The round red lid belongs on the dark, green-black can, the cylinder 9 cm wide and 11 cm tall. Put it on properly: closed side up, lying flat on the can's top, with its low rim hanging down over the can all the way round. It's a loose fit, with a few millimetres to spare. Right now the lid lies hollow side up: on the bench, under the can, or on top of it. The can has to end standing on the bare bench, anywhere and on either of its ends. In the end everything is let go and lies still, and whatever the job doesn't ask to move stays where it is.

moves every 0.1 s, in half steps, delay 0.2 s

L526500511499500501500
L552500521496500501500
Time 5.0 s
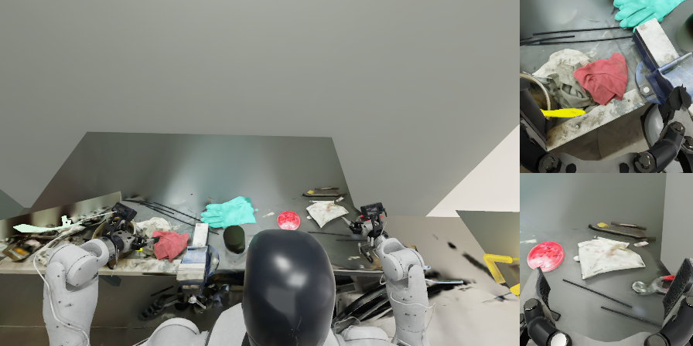C549 R595704381473528592596499528120e624740267 L402701357531562572591502459120e384710251

L594502533489504506500
L618504543484504507500
L630508547485504510460
L629514546483504511460
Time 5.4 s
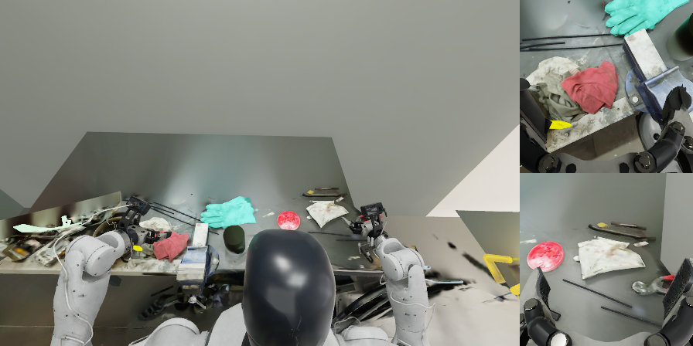C549 R595704381473528592596499528120e624740267 L415700363530566569591500460120e381702256

L629518546482504510460
L626518546482504510460
L623522549482504510463
L622524550483504511477
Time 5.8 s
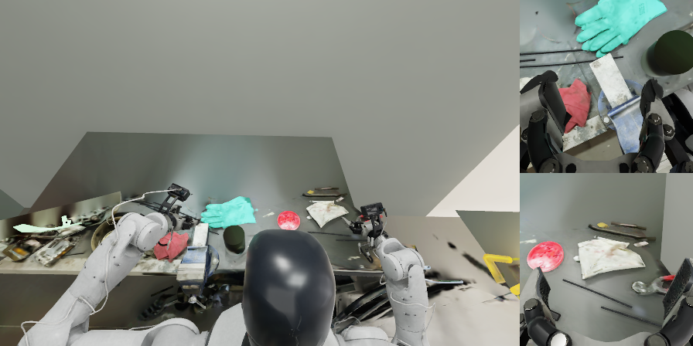C549 R595704381473528592596499528120e624740267 L441701373528574561591500458071e380678274

L621528549483502511492
L623526549483502509500
L623530549483502509500
L622534550483502509500
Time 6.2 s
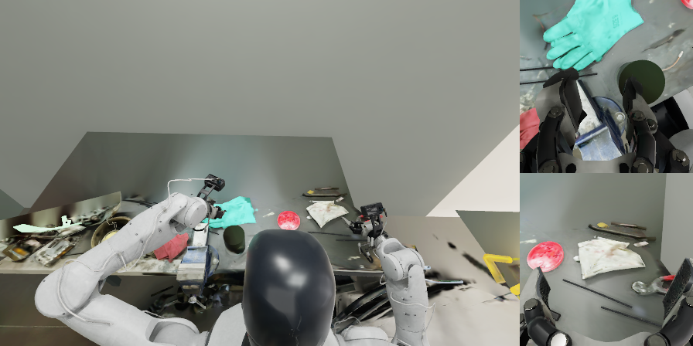C549 R595704381473528592596499528120e624740267 L466706383524583551590501457041e394655297

R476500493501492504500 L622540550484502507500
R452498483501484510500 L621542549484502507500
R416498471503470520460 L621550546483502509500
R392496464506462525460 L619554547482502507500
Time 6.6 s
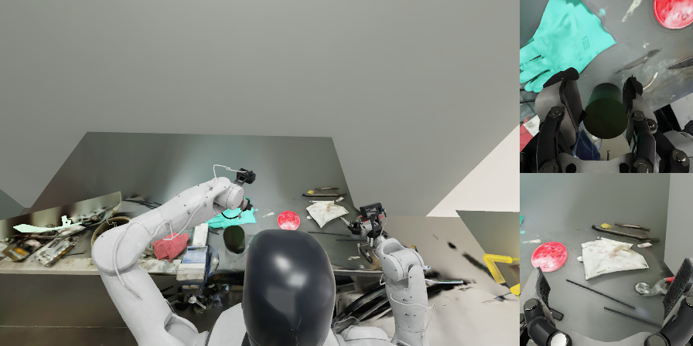C549 R592704380469527591595501532120e623741267 L491713392519589540589501455041e418648317

R385498463506460528460 L613564544483502506500
R384498461506458528460 L608572544487500504500
R385498460503458528460 L598590537492500503500
R385498460503456528474 L587604535
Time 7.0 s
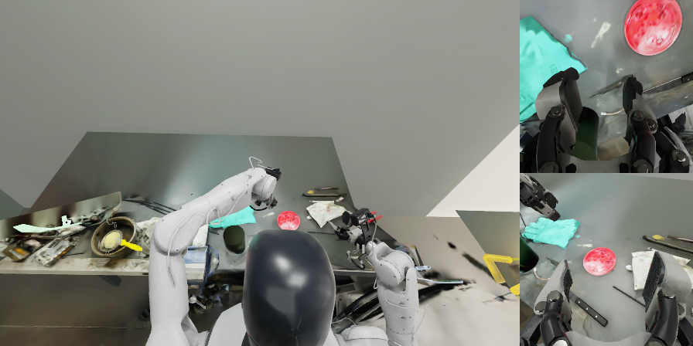C549 R571703373442516580581514556070e617746267 L515724402515594530589500454041e446655330

R408498468504466521490 L552594521
R433498479502478516500 L524578510
R463498489500488508500 L506542506
R489498497 L501516499
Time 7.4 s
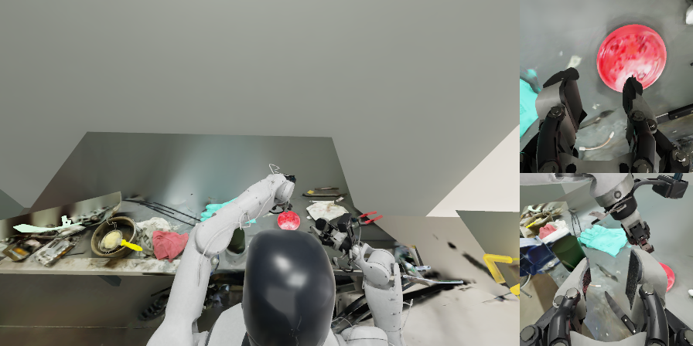C549 R551702366422503562561525576037e612750267 L530741407515595527589500453041e465669334

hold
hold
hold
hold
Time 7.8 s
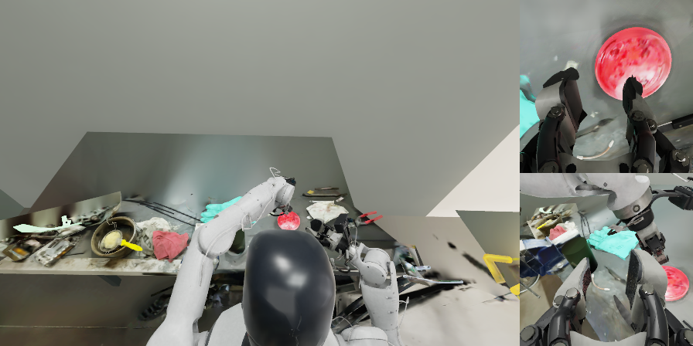C549 R548702365420501559557526578037e611751268 L530745407514595527589500454041e466672335

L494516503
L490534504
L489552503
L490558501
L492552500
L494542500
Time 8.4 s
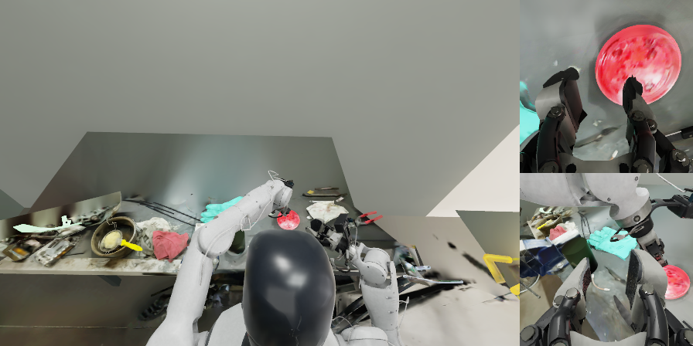C549 R548702365419501559557526578037e611751268 L529752408515595527589500454041e466675335

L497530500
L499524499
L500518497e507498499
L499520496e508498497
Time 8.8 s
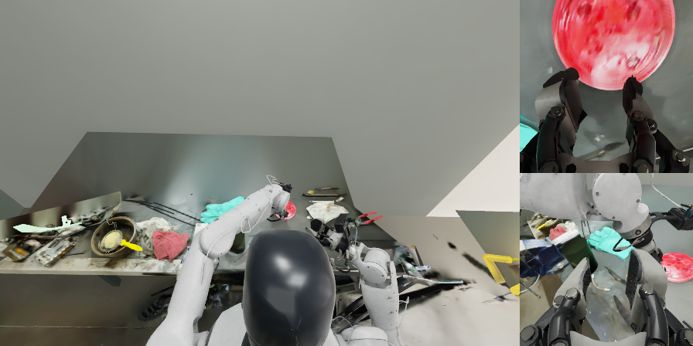C549 R548702365419501559557526578037e611751268 L527758409515595527589500454041e466679336

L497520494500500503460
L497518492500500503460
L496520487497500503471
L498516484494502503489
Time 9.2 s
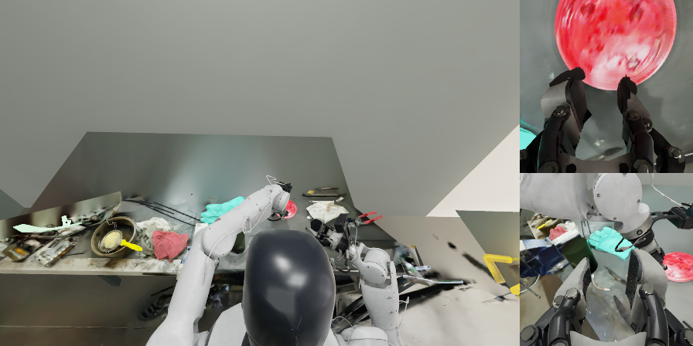C549 R548702365419501559557526578037e611751268 L528758410515594530589500455021e467678336

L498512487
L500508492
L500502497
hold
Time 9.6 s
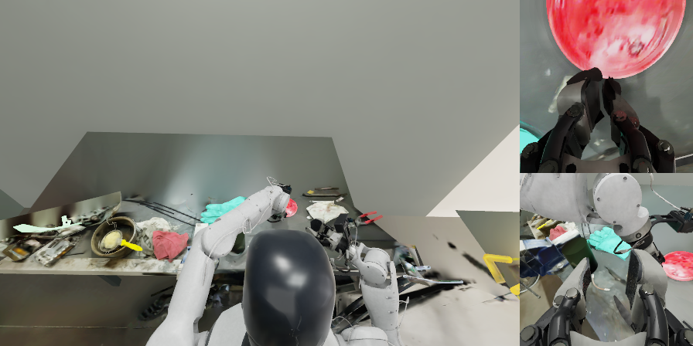C549 R548702365419500559557526578037e611751268 L527760409514595528589500454000e467678336

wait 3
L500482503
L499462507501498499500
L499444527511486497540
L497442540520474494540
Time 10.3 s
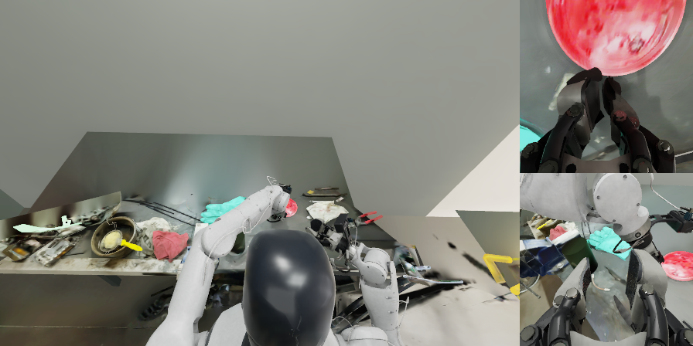C549 R548702365419500559557526578037e611751268 L527759409514595527589500454000e466678336

L499458552523472491531
L498472559520472491512
L496488552516476493500
L500496540513482496500
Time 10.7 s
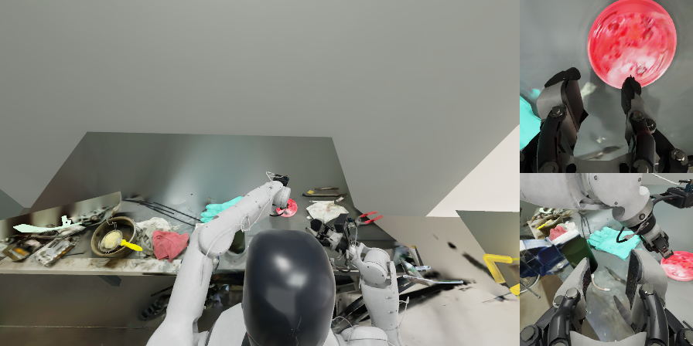C549 R548702365419500559557526578037e611751268 L526749418512590542596501470039e466674335

L500502520506492497500
L501502504
hold
hold
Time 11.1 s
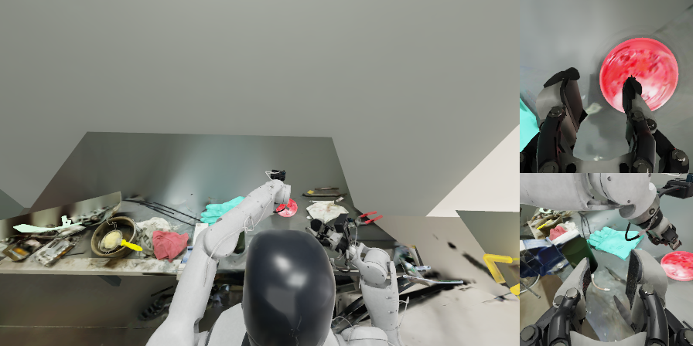C549 R548702365419500559557526578037e611751268 L526748425510587549598500480040e469677335

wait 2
L497518500
L494538500
L494552497
L497552497
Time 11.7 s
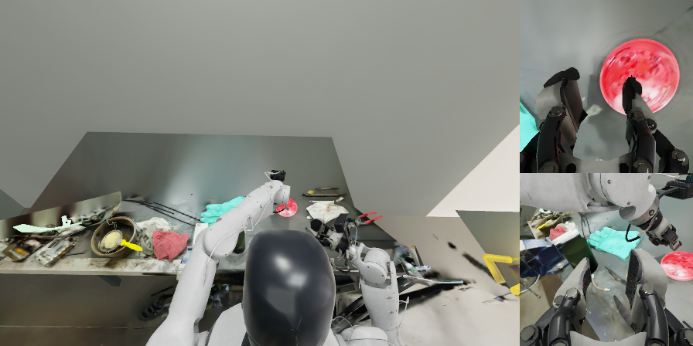C549 R548702365419500559557526578037e611751268 L526749425510586550598500480040e468678335

L499540499
L500530497
L500520500
L500516500
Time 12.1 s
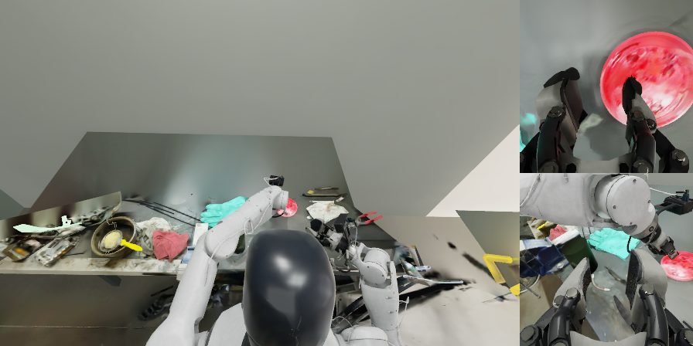C549 R548702365419500559557526578037e611751268 L525758425510587549598499480040e469683335

L500508500500500500460
L500504500500500500460e508496497
L500502500500500500473e508496497
L500500500500502503493
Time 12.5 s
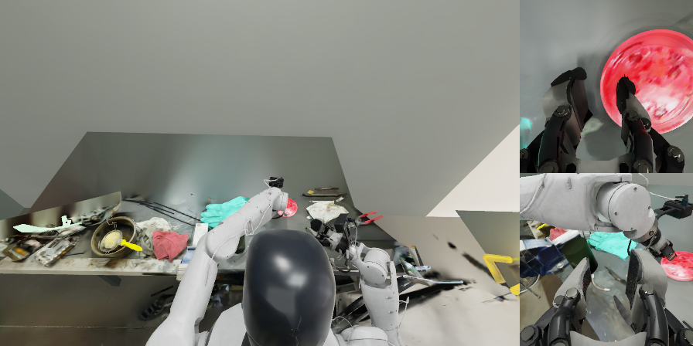C549 R548702365419500559557526578037e611751268 L525760425510587549598499481018e469684335

hold
hold
hold
hold
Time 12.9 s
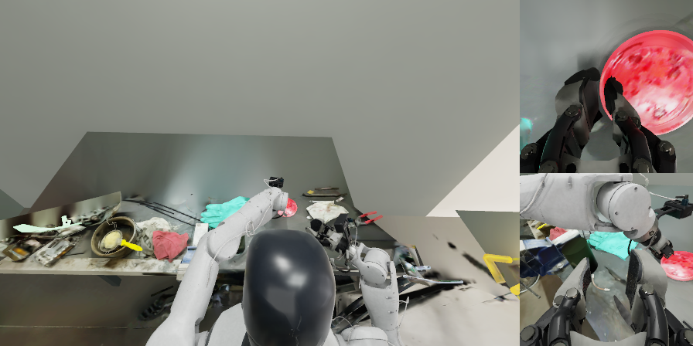C549 R548702365419500559557526578037e611751268 L525760425510587549598500480004e470683335

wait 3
L500482500
L499464499
L490428499513504496498
L483406494524508490498
R486500509499500501500 L470388479539516483498
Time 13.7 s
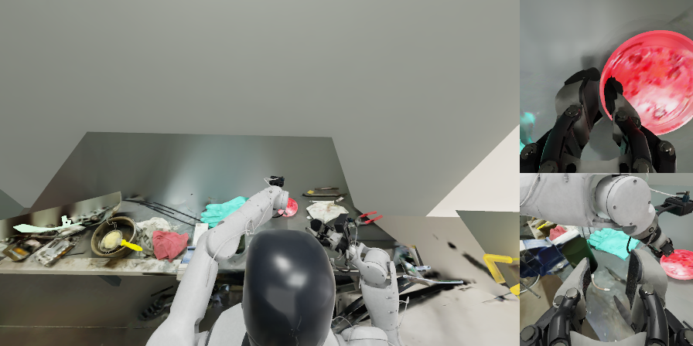C549 R548702365419500559557526578037e611751268 L525756424511586550598499480004e466680335

R470498519497500503500 L463382466551520477498
R449494532493500507500 L452386452556524474498
R434492539490500507500 L447392445555524476498
R425490542489500509500 L439404440555524476498
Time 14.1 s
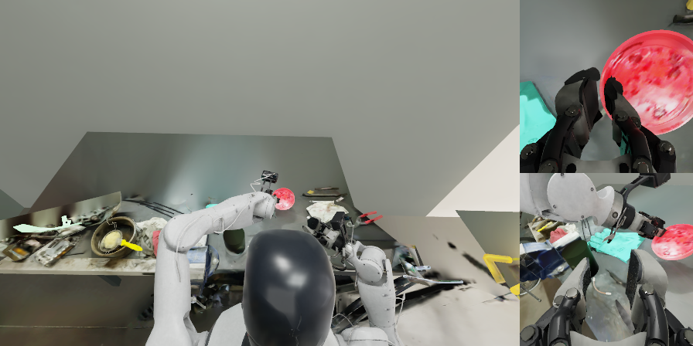C549 R544702368420500560557529577037e609751272 L518734421527564572595495468004e439667334

R425488542490500510500 L433406440555524476498
R425490542492498509500 L425418437552522476498
R427490543490498507500 L420418438554520474498
R441492534492498506500 L433442451539514480498
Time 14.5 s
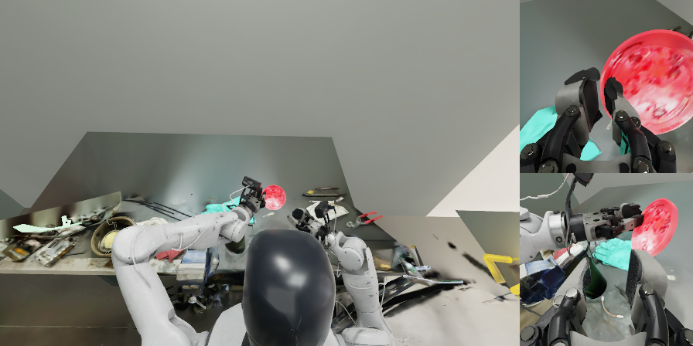C549 R530700377420500560556539574037e604752284 L506713410550524583586496450004e411667323

R456492524494498506500 L447464465524508487498
R477496514 L474480480511504494498
R493498504 L489494494
L499496499
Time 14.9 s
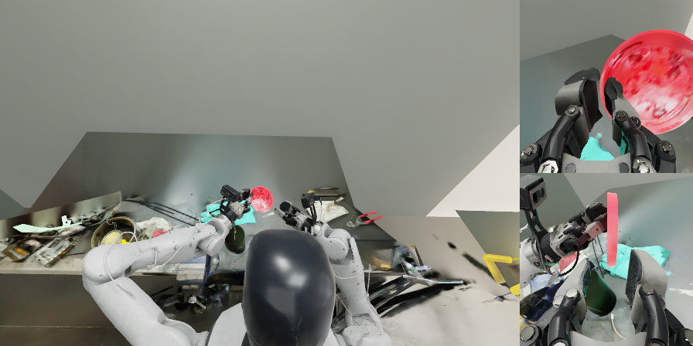C549 R519699383419500559553545572037e597752293 L495702401559496581581500441004e396671311

L500496500
L500496500
hold
R492508506
R482514507
R473516507
R473512510499500499500
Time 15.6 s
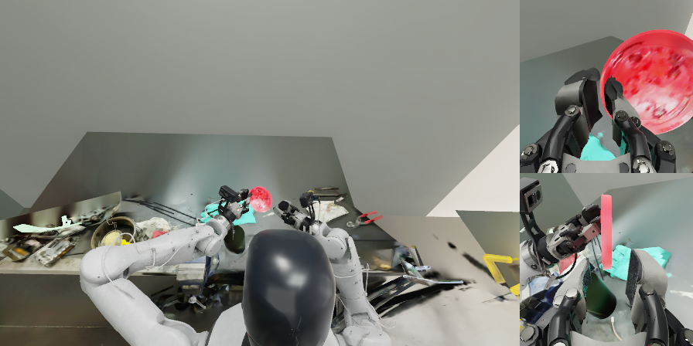C549 R518700384420500560553545572037e596752294 L494701401559495581581500441004e396671310

R479506510
R484502507
R493500504500500500463
R496500501500500500463
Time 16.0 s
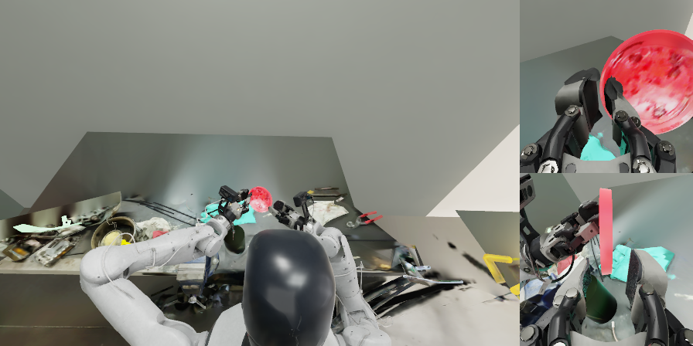C549 R513702386420500560554545571037e594752295 L494701401559495581581500441004e396671310

R499500501500500500477
R499500501500500500491
R500500500500500500491
R500500500500500500491
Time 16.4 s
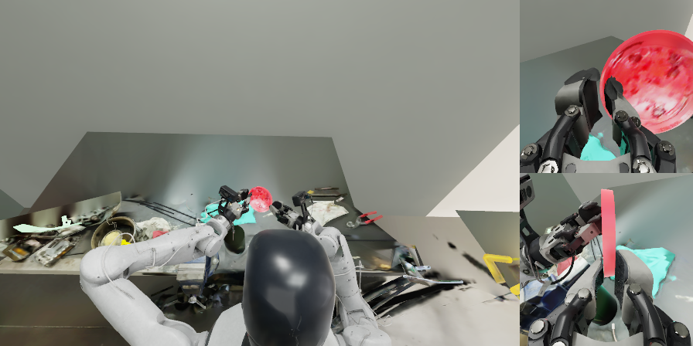C549 R513702386420500560554545571011e593752296 L494701401559495581581500441004e395671310

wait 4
L500500500500500500524
L500500500500500500524
L500500500500500500518
hold
hold
hold
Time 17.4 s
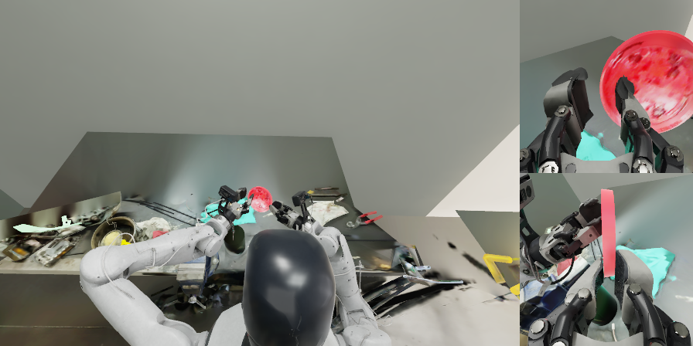C549 R513702386420500560554545571011e593752296 L494701401559495581581500441026e395671310

hold
L480486480
L460472458
R490504493514500491491 L427460443
R480506483527500481491 L408454437
R469514469542498469491 L389450444
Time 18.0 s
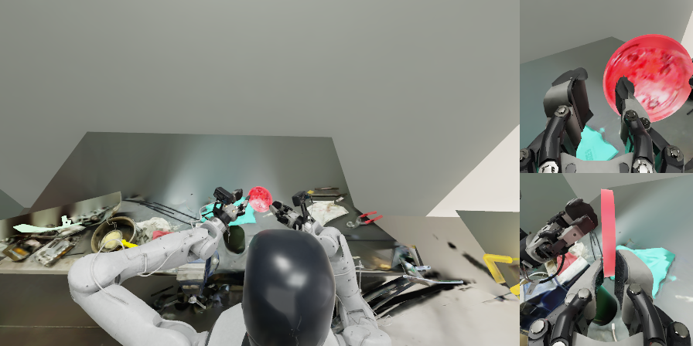C549 R512702386420500560554543572010e594752296 L488697395559495580580500440026e390672301

R464516465556498460491 L385450449
R462520465560496456491 L405460465
R460520464560496456491 L426470478
R462518465560496456491 L463484489
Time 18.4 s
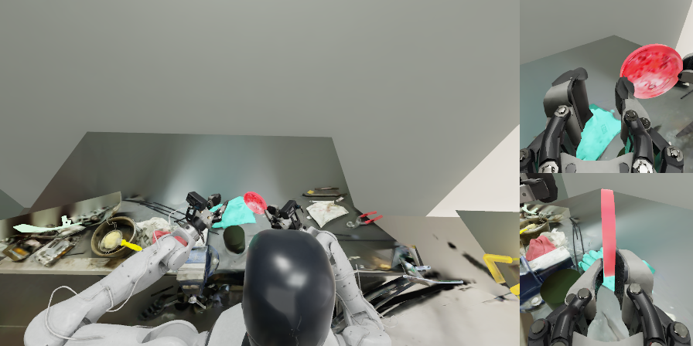C549 R507704381420498560560503580010e598751294 L468689384560496580580500440026e379681275

R463520464560496456491 L484494499
R466522466560496456491
R464524465560496456491
R464526468560496456491
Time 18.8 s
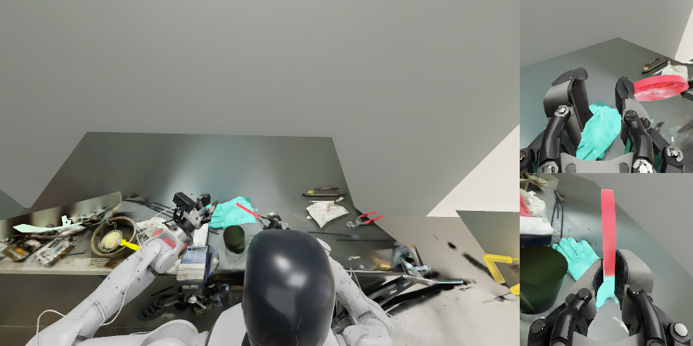C549 R499707375419498558551449569010e604748295 L461686382559495581581500441026e378687266

R464528468560496456491
R469530469560496456491
R470534471560496456491
R470548471556496460491
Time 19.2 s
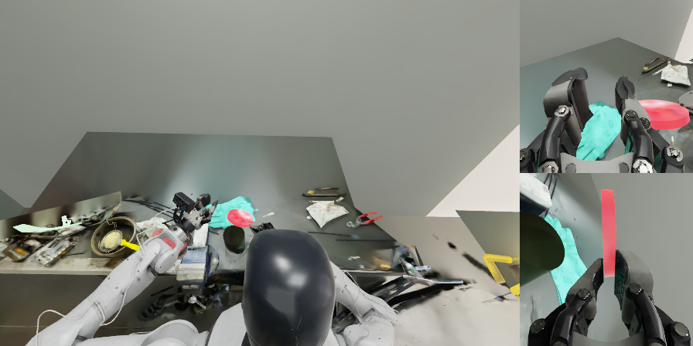C549 R493712369417498556527411537010e608744297 L461686382559495581581500441026e378687265

R470560471549496464491
R480566480524498479491
R489560489506500494491
R497538497
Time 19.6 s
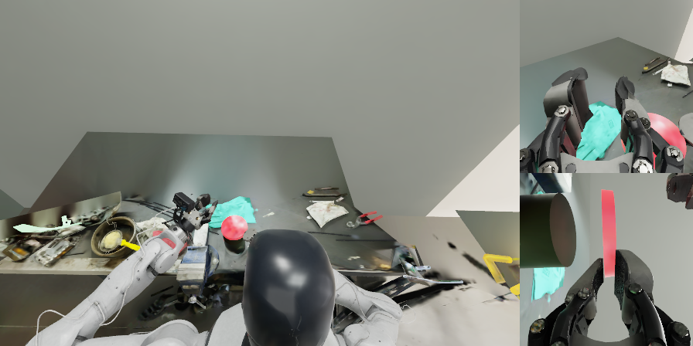C549 R487721364416499554502400501010e611741299 L461686382559495581581500441026e378687265

R500520497
hold
hold
R503512497
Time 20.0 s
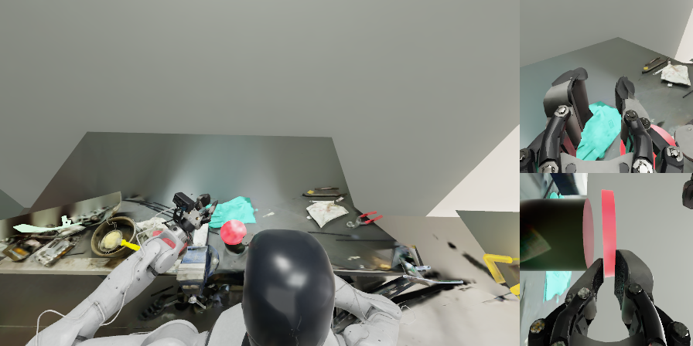C549 R486727363416499554500400499010e611742297 L461686382559495581581500441026e378687265

R504522496
R503528497
R503528500
R501524499
R501522499
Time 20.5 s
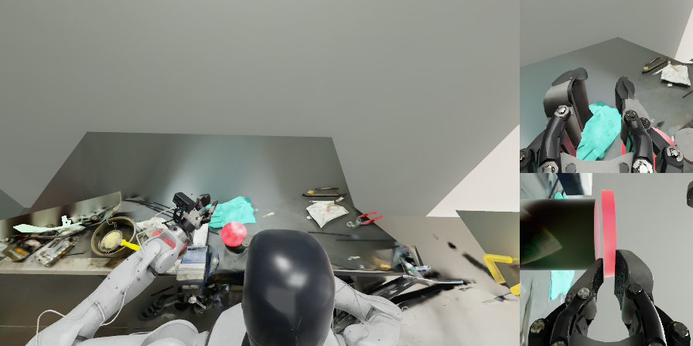C549 R486730363416499554501400499010e611742296 L461686382559495581581500441026e378687265

R500518500
R501516501
R501510499
R501508499
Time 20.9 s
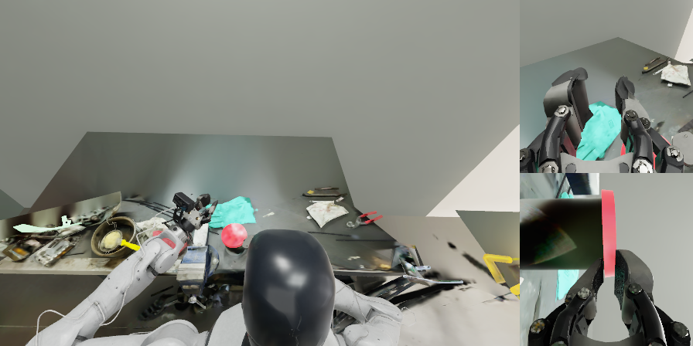C549 R486733363416499554501400499010e611742295 L461686382559495581581500441026e378687265

R500508500
R500508500
R501506499
R501506499
R500506500
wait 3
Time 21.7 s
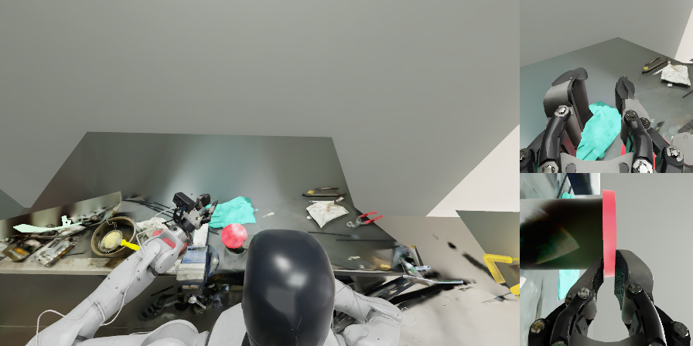C549 R486734363416499554501400499010e611743295 L461686382559495581581500441026e378687265

hold
R500502500499500499528
R500500500499500499528
R500496500499500501521
R501492501
R501492501
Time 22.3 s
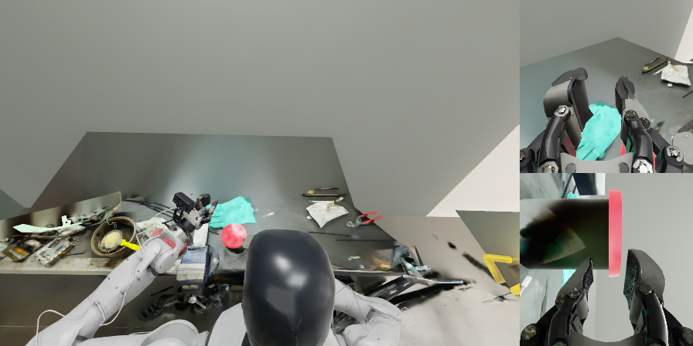C549 R486736363416501554499400501034e611743295 L461686382559495581581500441026e378687265

R500494500
R500496500
R520494486
R539492471
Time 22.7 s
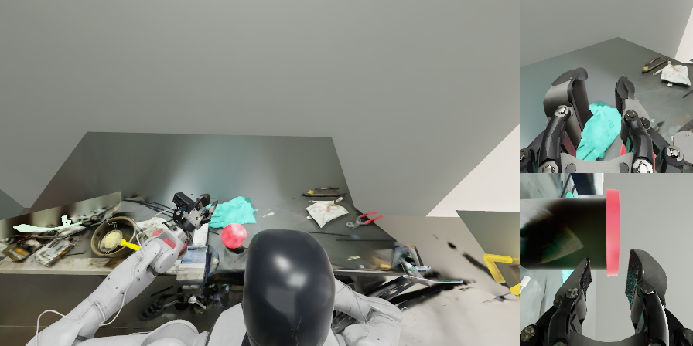C549 R486735363416500554500400501037e612742295 L461686382559495581581500441026e378687265

R556478446
R564460426
R546454433
R525458449
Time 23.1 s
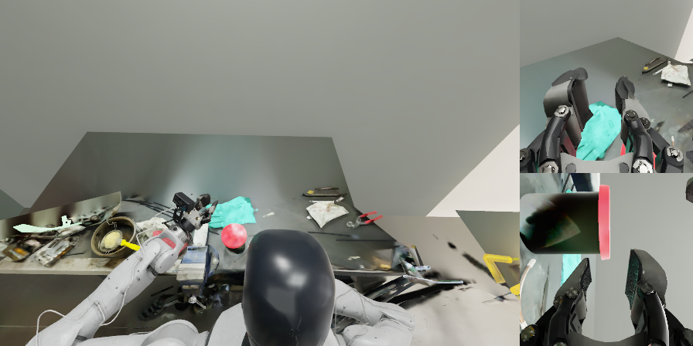C549 R495731355416500554500400500037e619738290 L461686382559495581581500441026e378687265

R510476473
R503492491
hold
hold
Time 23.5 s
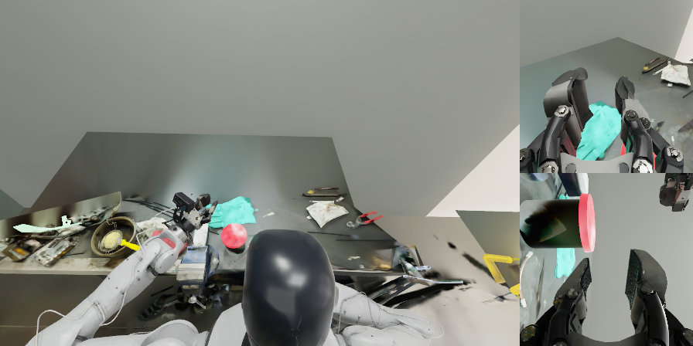C549 R500724347416500554500400500037e627733284 L461686382559495581581500441026e378687265

hold
hold
hold
hold
